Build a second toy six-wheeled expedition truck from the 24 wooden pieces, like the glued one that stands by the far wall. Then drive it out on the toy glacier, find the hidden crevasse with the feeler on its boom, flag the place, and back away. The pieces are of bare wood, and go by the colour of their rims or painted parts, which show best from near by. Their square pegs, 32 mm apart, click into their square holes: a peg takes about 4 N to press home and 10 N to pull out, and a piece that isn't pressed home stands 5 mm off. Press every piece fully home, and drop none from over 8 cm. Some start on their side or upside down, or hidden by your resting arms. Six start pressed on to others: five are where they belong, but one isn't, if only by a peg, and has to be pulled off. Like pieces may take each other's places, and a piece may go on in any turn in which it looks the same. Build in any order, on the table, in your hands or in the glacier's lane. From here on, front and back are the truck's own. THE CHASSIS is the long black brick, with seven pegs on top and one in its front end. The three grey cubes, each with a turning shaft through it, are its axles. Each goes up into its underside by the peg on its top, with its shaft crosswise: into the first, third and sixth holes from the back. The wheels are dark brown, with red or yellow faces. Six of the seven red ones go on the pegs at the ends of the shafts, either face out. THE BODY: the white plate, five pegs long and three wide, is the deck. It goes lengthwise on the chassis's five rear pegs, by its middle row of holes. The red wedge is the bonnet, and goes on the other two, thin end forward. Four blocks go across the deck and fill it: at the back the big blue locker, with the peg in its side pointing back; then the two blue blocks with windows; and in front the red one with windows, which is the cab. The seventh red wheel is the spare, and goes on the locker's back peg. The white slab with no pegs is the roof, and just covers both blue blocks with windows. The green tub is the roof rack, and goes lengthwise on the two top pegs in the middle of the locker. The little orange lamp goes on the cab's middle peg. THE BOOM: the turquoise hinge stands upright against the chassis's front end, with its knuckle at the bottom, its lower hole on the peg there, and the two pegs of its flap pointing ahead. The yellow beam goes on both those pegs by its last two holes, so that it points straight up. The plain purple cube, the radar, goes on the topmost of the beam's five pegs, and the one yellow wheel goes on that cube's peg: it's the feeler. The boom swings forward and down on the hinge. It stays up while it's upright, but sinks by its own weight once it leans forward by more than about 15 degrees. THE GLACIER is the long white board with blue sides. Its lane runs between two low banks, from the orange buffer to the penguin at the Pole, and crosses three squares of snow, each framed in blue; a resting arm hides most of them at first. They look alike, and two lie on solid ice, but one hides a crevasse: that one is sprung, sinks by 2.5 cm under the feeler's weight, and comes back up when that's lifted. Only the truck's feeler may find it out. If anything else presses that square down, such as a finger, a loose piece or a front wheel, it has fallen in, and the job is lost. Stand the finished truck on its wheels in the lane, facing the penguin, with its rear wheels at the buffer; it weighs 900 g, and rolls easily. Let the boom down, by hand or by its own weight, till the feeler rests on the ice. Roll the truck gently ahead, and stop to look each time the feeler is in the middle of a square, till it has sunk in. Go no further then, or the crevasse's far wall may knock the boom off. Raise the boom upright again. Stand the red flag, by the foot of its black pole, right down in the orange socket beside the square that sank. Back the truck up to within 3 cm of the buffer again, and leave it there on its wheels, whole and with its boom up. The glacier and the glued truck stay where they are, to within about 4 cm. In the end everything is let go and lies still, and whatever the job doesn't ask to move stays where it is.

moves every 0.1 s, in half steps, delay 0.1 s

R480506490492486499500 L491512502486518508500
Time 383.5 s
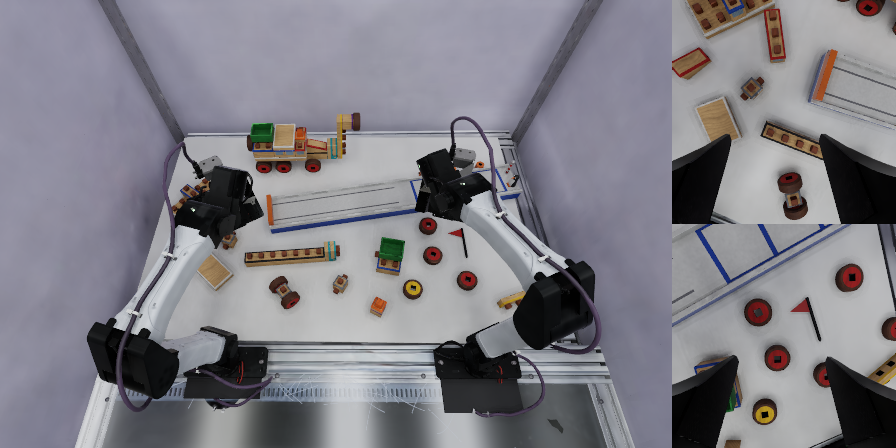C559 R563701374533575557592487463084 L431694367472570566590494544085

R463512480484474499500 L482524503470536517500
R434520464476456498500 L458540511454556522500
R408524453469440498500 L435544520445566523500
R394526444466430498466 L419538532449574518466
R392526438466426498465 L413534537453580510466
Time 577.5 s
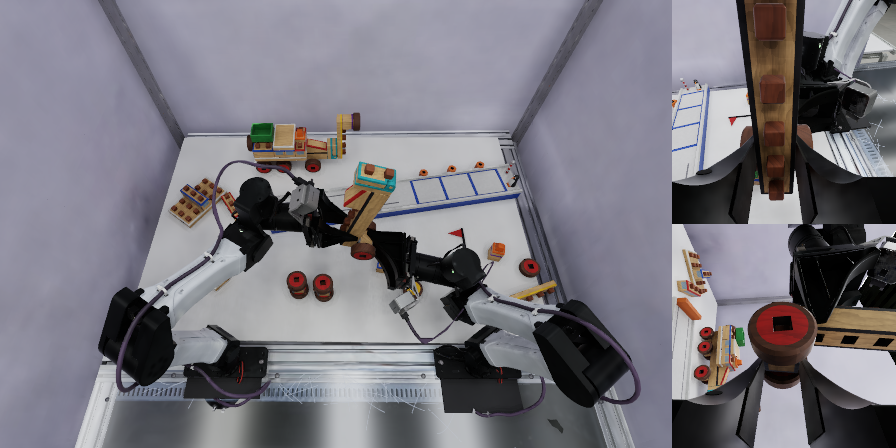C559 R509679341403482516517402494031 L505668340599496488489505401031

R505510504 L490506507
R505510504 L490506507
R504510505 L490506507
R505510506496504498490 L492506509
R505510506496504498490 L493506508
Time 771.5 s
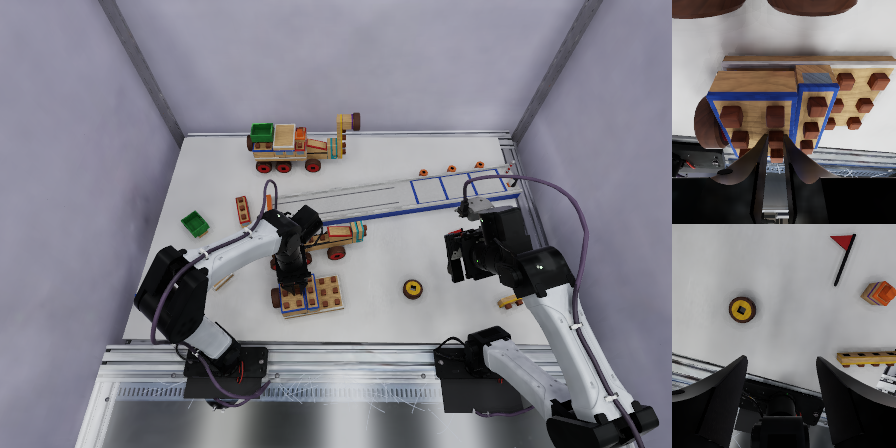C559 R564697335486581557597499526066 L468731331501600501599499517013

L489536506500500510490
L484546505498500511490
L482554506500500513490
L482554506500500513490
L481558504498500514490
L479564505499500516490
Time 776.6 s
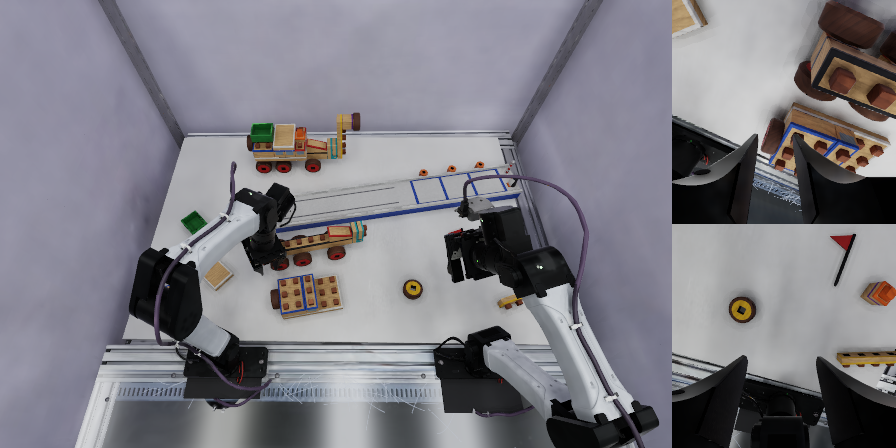C559 R564697335486581557597499526066 L447723345477597508584516552041

L375492540529434543500
L370496526529434546500
L368496520530436547500
L368494516532436551500
L366490514535438551500
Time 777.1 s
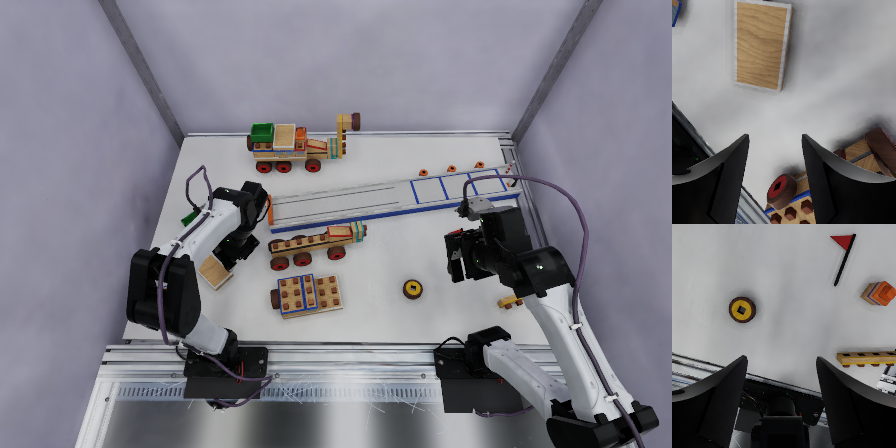C559 R564697335486581557597499526066 L424724349451587505551525582050

L366488507538440554500
L364488501539442556500
L365484493538444559500
L367480489541446562500
L370478482540448565500
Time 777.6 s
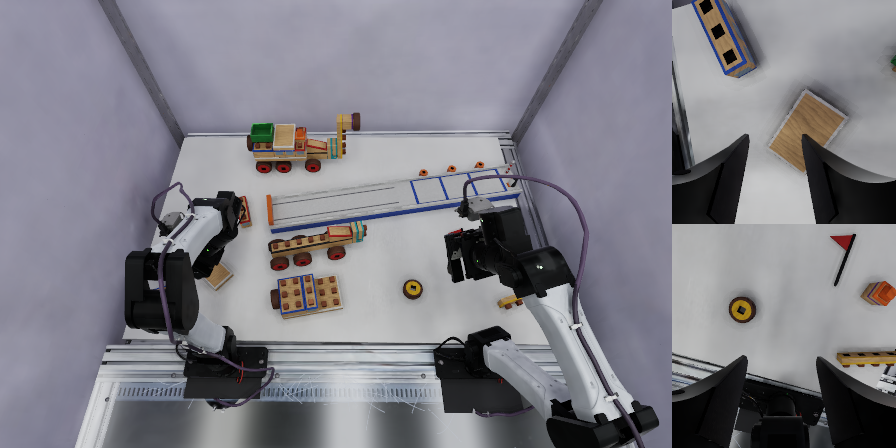C559 R564697335486581557597499526066 L400726346428569493511521597050

L372478478542450566500
L380484469539456566500
L389492465536460565500
L421508464522470551500
L447520469512480536500
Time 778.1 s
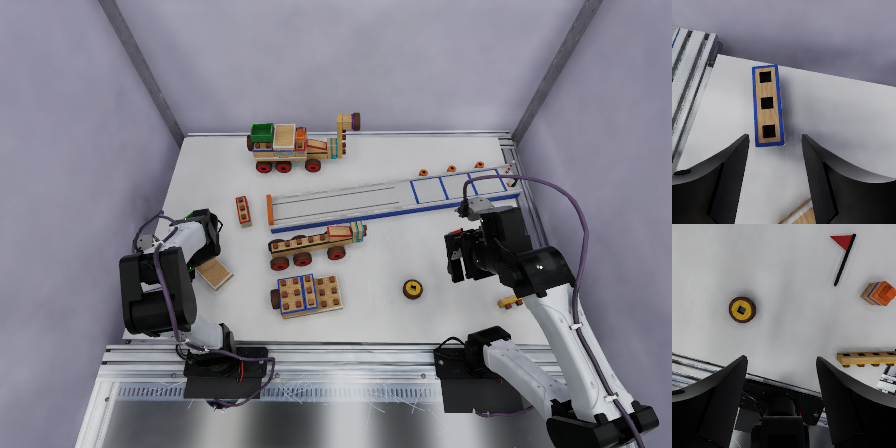C559 R564697335486581557597499526066 L379727336414545478477504597050

L467510489508490524500
L480498503507496517500
L482486513508498514500
L486484515507500512500
L487484512506500511500
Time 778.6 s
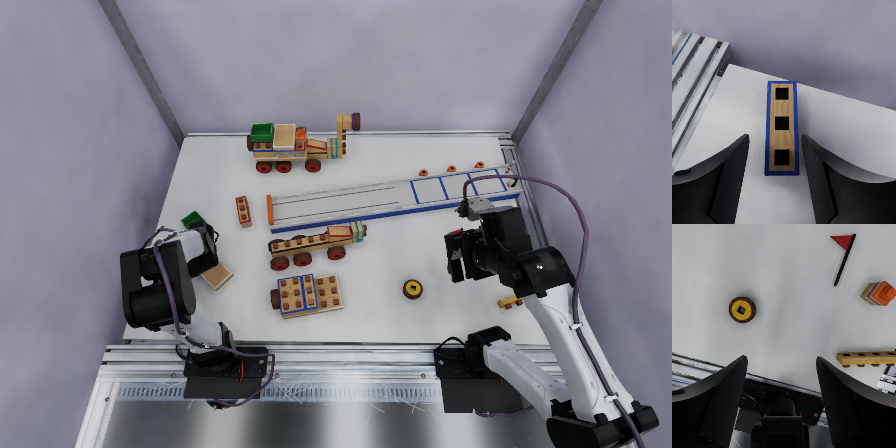C559 R564697335486581557597499526066 L375731332412539473471501596050

L488484511506500511500
L490486510504500509500
L492490506502498506500
L495492506
L496496505
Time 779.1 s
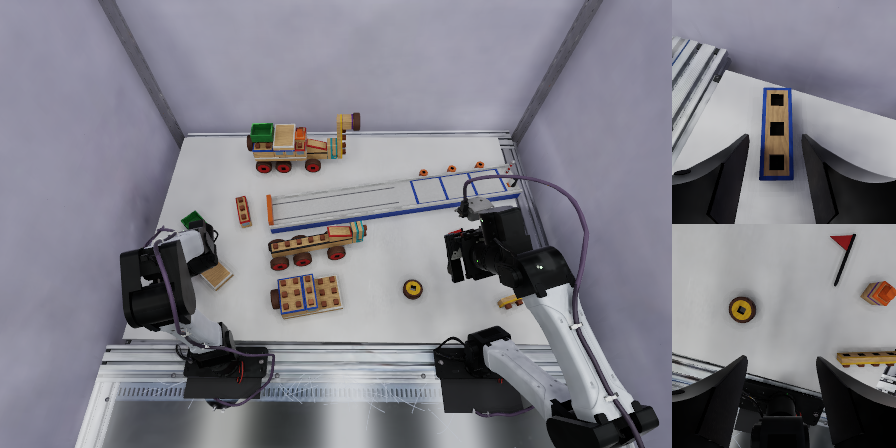C559 R564697335486581557597499526066 L374730332410535473471498596050

L499496506
L501496502
hold
hold
hold
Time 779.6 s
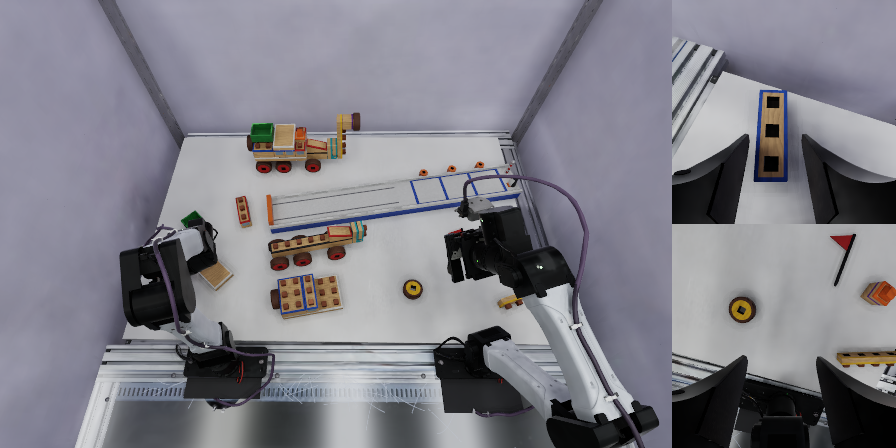C559 R564697335486581557597499526066 L373729333410535473470496595050

hold
hold
hold
hold
hold
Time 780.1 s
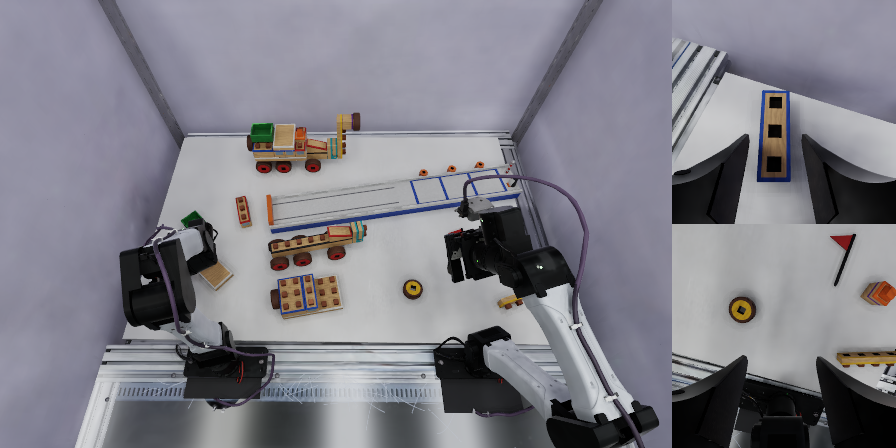C559 R564697335486581557597499526066 L373729333410535473470498595050

L501518502500502500500
L503530500
L503534500
L505538496
L504534495
L504534495
L504532495
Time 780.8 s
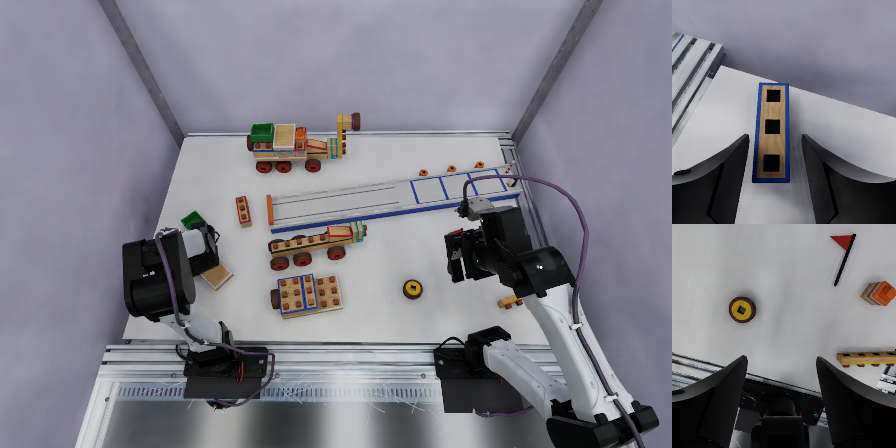C559 R564697335486581557597499526066 L373734333410535473470498595050

L504528495
L504526495
L504526495
L502524493
L504520492
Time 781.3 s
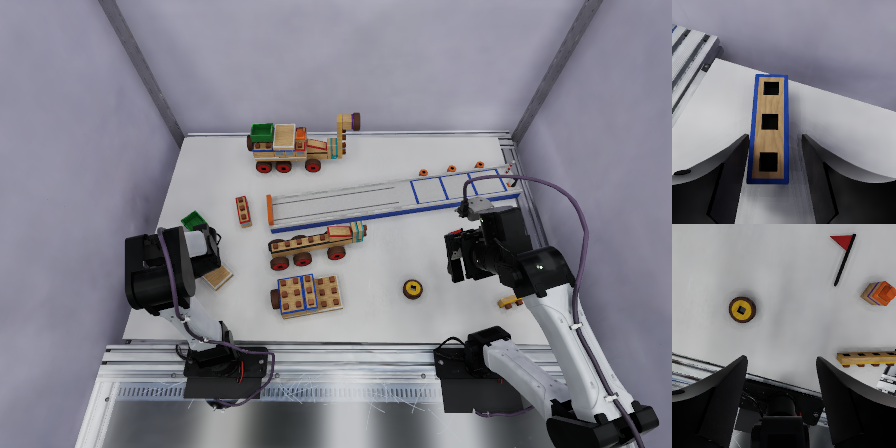C559 R564697335486581557597499526066 L373737334410535473470498595050

L504514492
L504510492502502499491
L504510492500502500491
L503510490500502500493
L504506495
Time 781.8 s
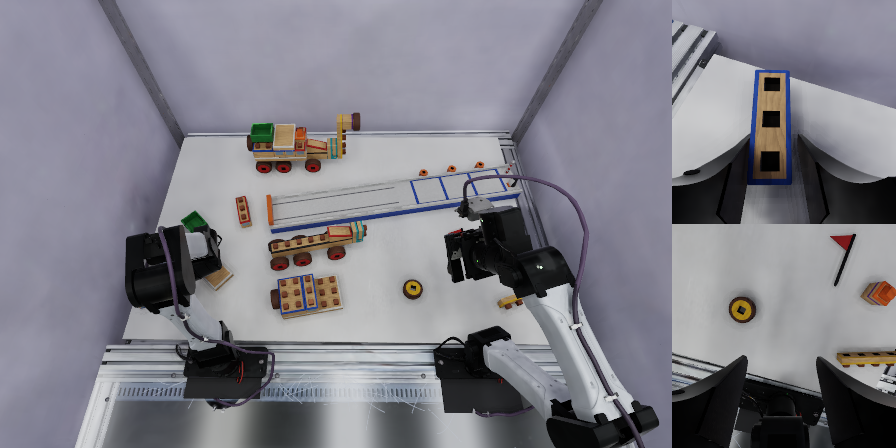C559 R564697335486581557597499526066 L373739333410535473470497595042

hold
hold
L500498500500502500460
L502498499500502500460
L502498499500500500471
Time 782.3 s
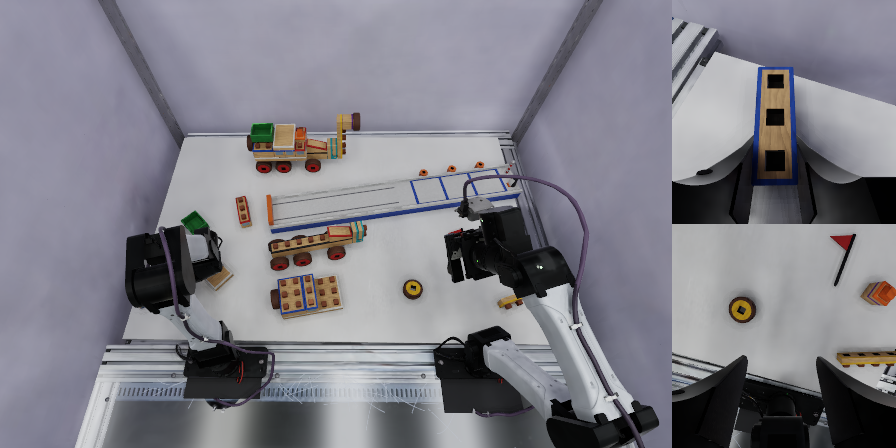C559 R564697335486581557597499526066 L373739333410535473471497596031

L500496500500500500470
L500496500500500500470
hold
hold
hold
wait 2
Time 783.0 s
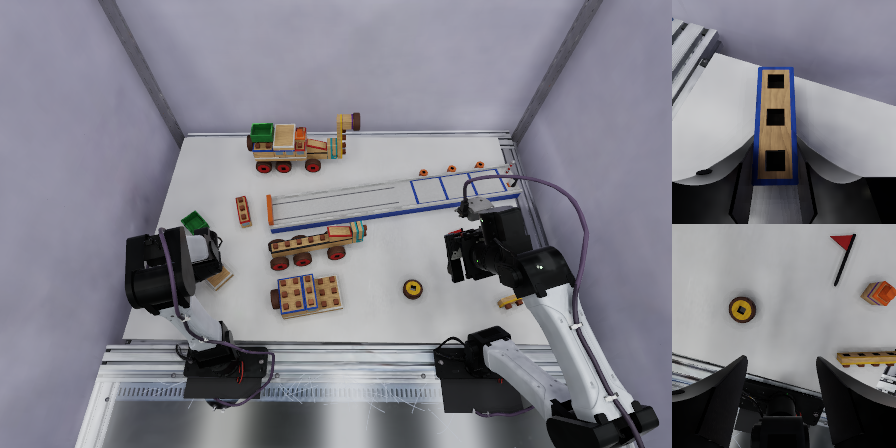C559 R564697335486581557597499526066 L373739332410535474471497596031

hold
hold
hold
hold
L505480494492500493490
L513462483483500487490
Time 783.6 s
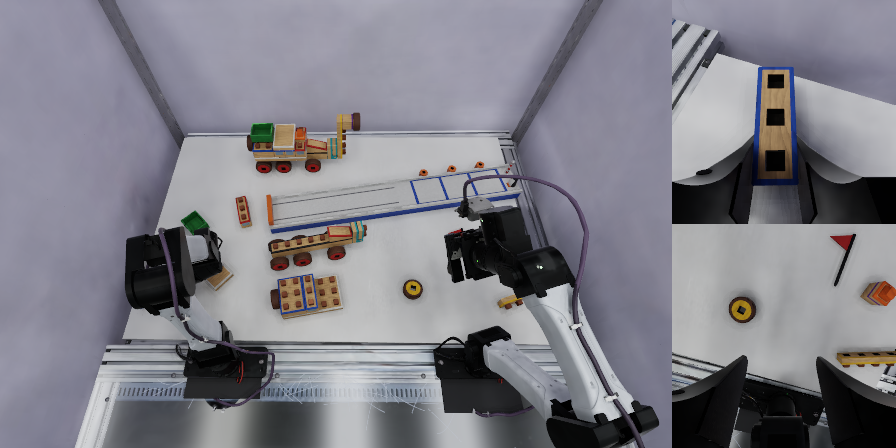C559 R564697335486581557597499526066 L374739332410535473471498596031

L530446500475506469490
L545444521467510452490
L567456540461516434490
L582468544456520423490
L596482539453526416490
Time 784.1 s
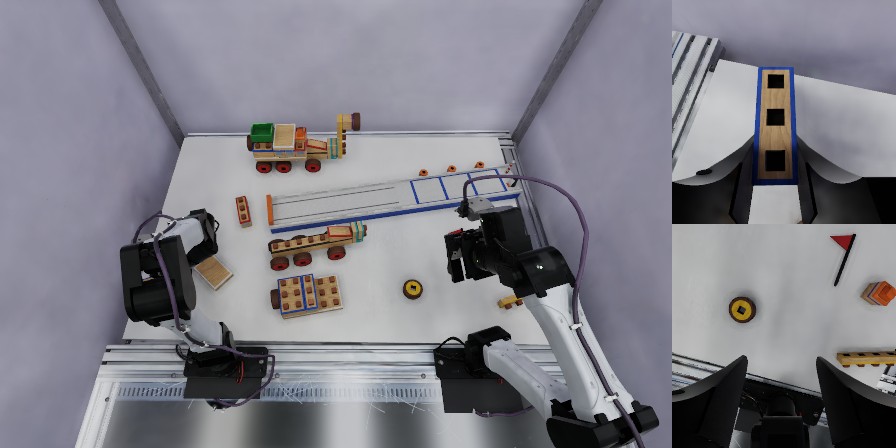C559 R564697335486581557597499526066 L378728338416548475477511597031

L602492534450530412490
L607498530450534412490
L609498529452536411490
L611496529457540412490
L611494529462544411490
